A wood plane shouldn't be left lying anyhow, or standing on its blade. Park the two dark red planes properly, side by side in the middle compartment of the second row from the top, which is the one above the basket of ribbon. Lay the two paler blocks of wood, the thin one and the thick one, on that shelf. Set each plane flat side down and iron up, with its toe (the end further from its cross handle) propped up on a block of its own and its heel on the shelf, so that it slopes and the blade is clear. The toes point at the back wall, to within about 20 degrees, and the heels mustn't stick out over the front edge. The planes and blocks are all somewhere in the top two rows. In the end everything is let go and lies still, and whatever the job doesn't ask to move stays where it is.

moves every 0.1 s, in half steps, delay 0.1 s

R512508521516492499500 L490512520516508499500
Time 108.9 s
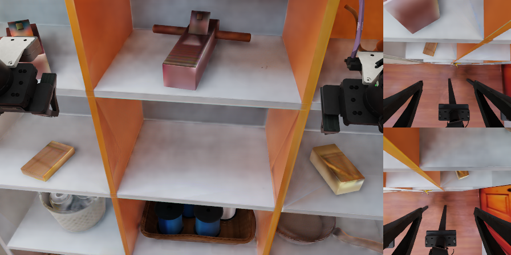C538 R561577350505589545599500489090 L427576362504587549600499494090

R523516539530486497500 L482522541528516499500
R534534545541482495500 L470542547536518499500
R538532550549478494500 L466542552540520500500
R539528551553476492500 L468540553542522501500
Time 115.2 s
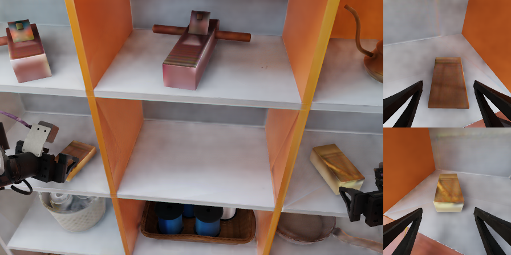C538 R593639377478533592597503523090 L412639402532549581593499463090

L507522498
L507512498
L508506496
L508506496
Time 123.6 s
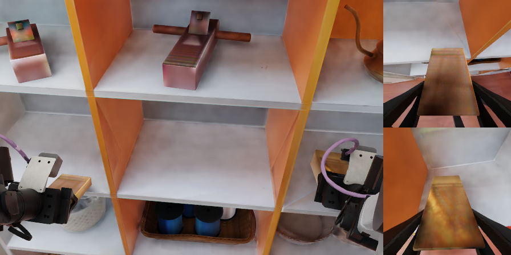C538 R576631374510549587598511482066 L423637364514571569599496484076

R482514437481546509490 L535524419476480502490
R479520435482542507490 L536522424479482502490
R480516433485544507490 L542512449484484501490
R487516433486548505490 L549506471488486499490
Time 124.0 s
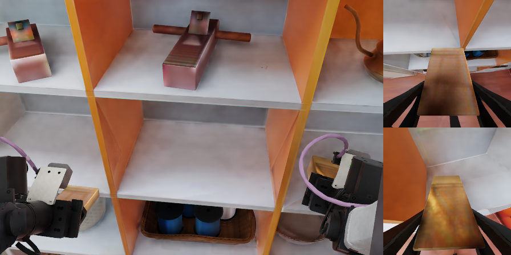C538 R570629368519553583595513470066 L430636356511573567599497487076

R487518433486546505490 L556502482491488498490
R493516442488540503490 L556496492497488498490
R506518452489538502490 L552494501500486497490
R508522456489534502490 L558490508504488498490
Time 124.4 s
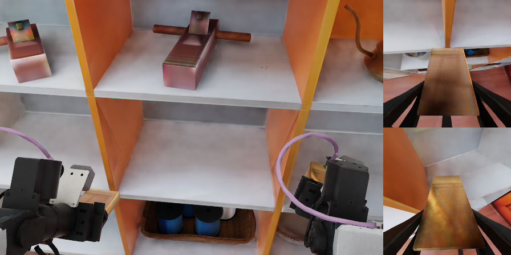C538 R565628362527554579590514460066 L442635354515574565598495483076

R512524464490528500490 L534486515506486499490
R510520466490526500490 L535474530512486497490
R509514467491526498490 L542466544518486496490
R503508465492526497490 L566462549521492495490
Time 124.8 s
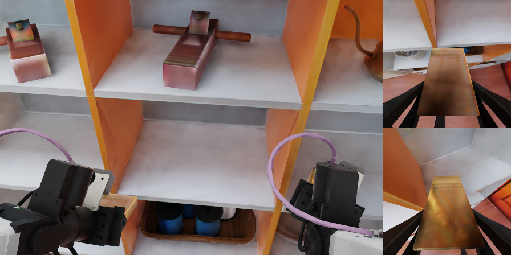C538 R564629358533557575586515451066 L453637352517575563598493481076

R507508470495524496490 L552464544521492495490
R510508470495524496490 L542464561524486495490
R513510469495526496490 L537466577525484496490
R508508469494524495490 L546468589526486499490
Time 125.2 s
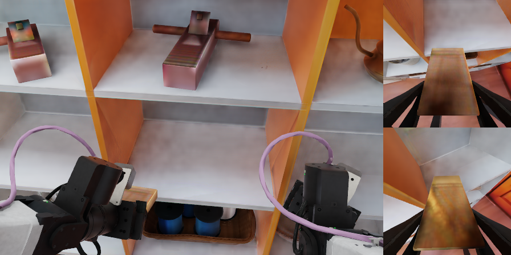C538 R562628356535557574584516448066 L462635355521572566597492477076

R511508471494522495490 L539464576524488498490
R511508471494524495490 L530464584526486499490
R511506471495524496490 L521472593524484501490
R509504472496524495490 L523484604524484505490
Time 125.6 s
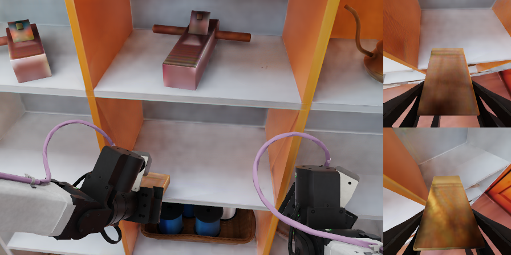C538 R559628354537559572582516445066 L470635366519568571598494479076

R515502476498524493490 L514484579520486503490
R516500475498524493490 L510482582522486504490
R515500473498524493490 L505484588522484504490
R512498474498524493490 L507494605521484505490
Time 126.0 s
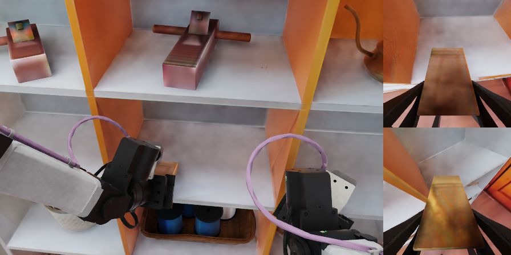C538 R558628352538559571580517442066 L474636375518565574598495481076

R511496476498524493490 L502498608521484505490
R512496474498524493490 L499496609521484505490
R513492475499524492490 L497496609521484505490
R513486479502522491490 L495496611521484505490
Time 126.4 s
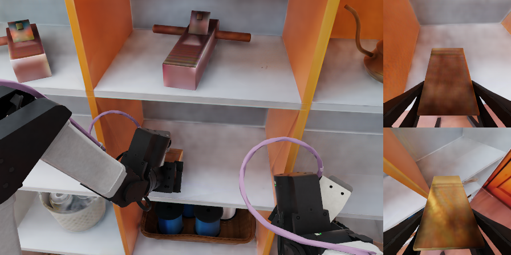C538 R555629349539561569578518440066 L477639391514561578599498485076

R514486481500522490490 L492498608519486504490
R516486482500522490490 L490498604516486505490
R521486485501520488490 L488494573514488505490
R519490484501520488490 L487494575512490504490
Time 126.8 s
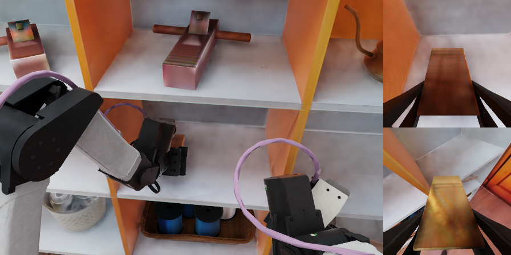C538 R553629347540562568576519438066 L478641407511556582599499488076

R516492485501518488490 L485496578512490504490
R513494482498516489490 L483500594512490504490
R518492486499516487490 L477504595510490503490
R524490488499516487490 L477506585510492503490
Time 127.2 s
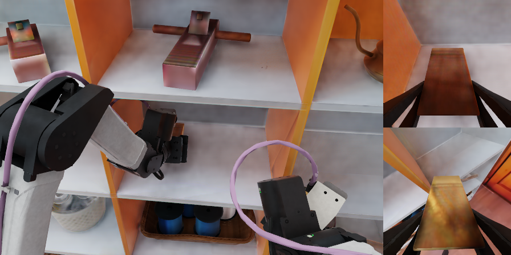C538 R551630346539563567575520437066 L478641418508553585600499491076

R526488489501516486490 L479508572509492502490
R526486492501516486490 L485520551506494502490
R526488492501516486490 L491528536504496501490
R526488492501516486490 L493530527
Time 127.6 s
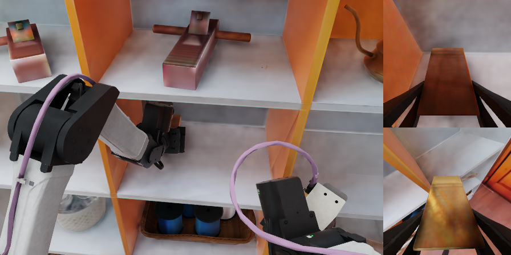C538 R551630345540563567575520437066 L476643428507550586600499493076

R525488493501514486490 L493526522
R522490494501512486490 L492518521504496501490
R518494496501510488490 L492510521504496501490
R514496495500506493490 L493510520
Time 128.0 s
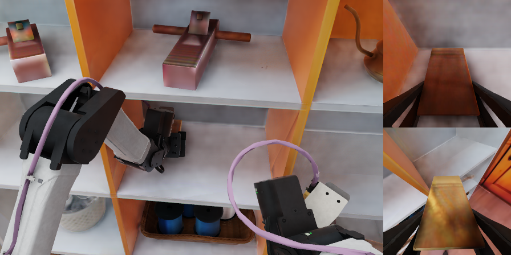C538 R553629345545561565573518434066 L476648430507551586600499492076

R510496497501504496490 L493512517
R506496499 L490506510
L490500507
L488500506
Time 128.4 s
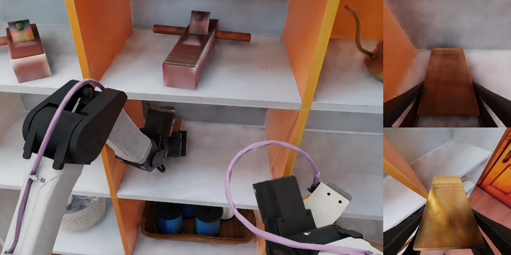C538 R554629344548560564572516432066 L477648431508550586600499492076

L488502506
L488502506
L488502506
L488502506
L488502506
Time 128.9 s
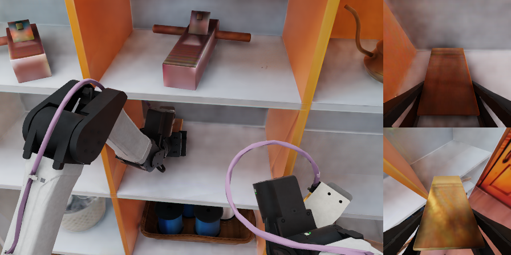C538 R554628345548559565572516432066 L477648431508550586600499492076

L488500506502494501515
L489502504502494501515
L491502506502496501513
L493506500
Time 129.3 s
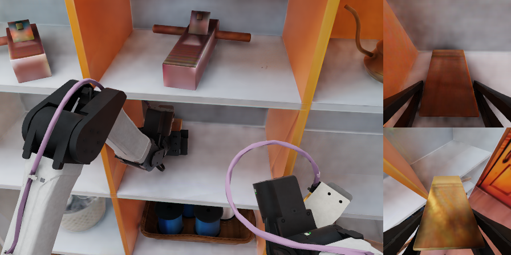C538 R554628345548559565572516432066 L476647432507549587600499493089

L495512496
L496516495
L498514493
L499512494
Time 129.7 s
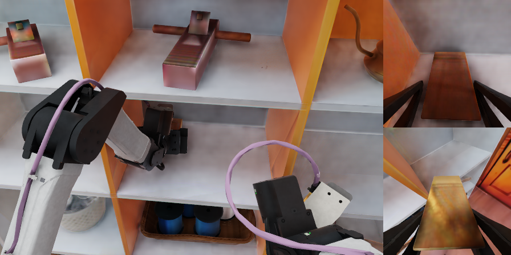C538 R554628345548559565572516432066 L476647432506548588600499494089

L499508494
L501506496
L501506496
L501506496
L499506494
L500506497
L500504497
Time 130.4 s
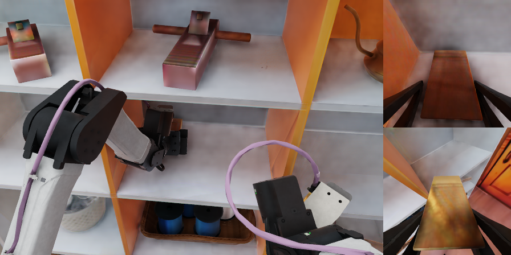C538 R554628345548560565572516432066 L475648432506549587600499494089

L500504497
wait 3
L508486493
L513472489502498501500
L511462488
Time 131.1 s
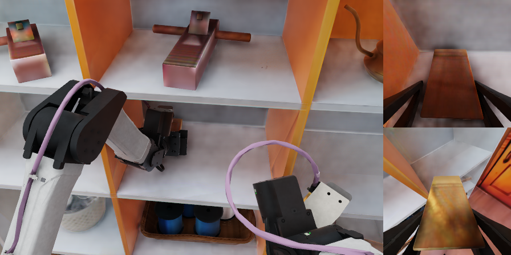C538 R554628345547560565572516432066 L475648432506549587600499494089

L507448490
L508434493
L508424496508500499500
L510412500514500495500
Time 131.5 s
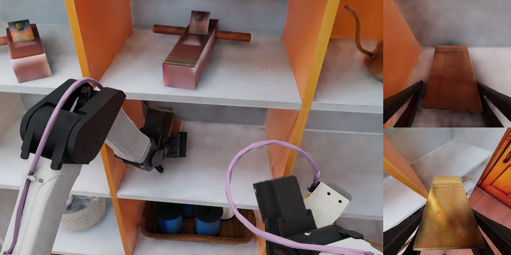C538 R554628345547560565572516432066 L475648430504552585600501495089

L512408501516498495500
L513408485519494494500
L515408469522492494500
L513420442520490493500
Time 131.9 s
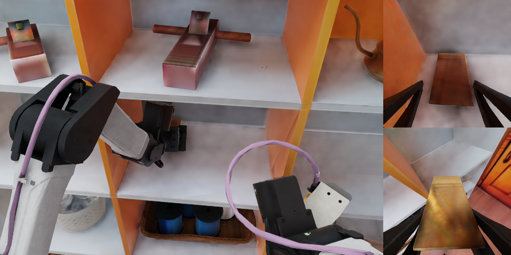C538 R554628345547560565572516432066 L474641428502549587600502496089

L511424431522488491500
L505428429522486491500
L501430428520486493500
L495430429518486493500
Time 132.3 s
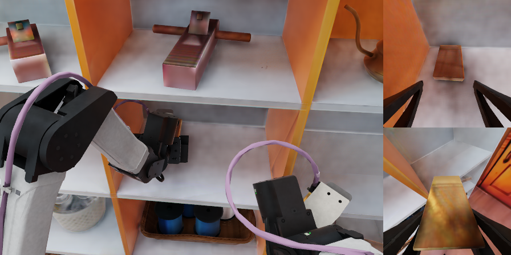C538 R554628345547560565572516432066 L475639415499548588600503500089

L492434427514486495500
L494438448512488494500
L492438447512488494500
L487444436508488496500
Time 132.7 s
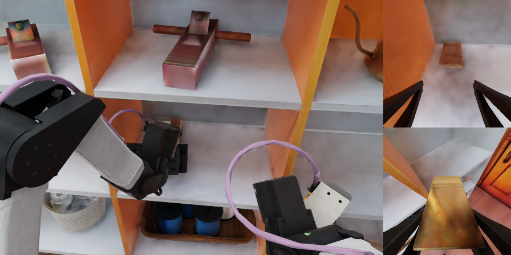C538 R554628345547560565572516432066 L474635403495546589600504504089

L480446419504488498500
L487452441504490498500
L483450443504490498500
L476454438503488500500
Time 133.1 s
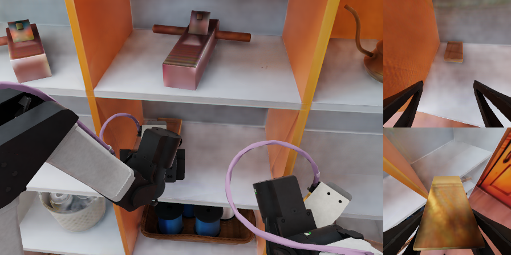C538 R554628345547560565572516432066 L472629393492545589600504507089

L472452420500490503500
L479456440502492501500
R494504491497504498490 L472452447503490500500
R488508479496510495490 L463452446500490503500
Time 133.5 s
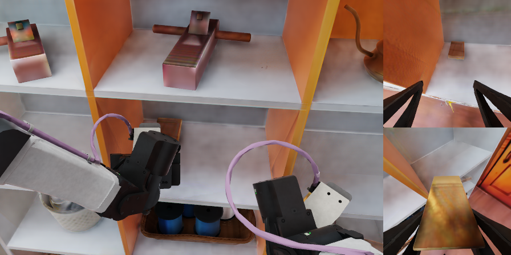C538 R554628345547560565572516432066 L469624383490545589599505509089

R488510469495514494490 L457448434500490503500
R483512465497514490490 L454428444502492501500
R484510464499514487490 L452422457501494498500
R479508465501512486490 L449422465
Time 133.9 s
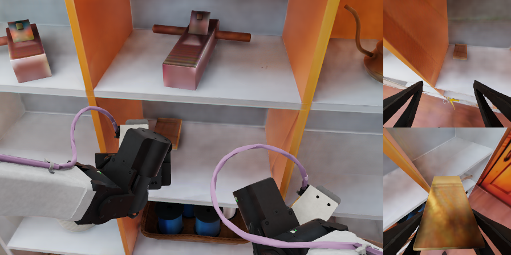C538 R548629343547560564573515433066 L465615375488544589599504512089

R496504472502514487490 L465446477
R486500485503512485490 L460444483497496500500
R474498495506508482490 L456440485498496499500
R452500504505500479490 L444424481
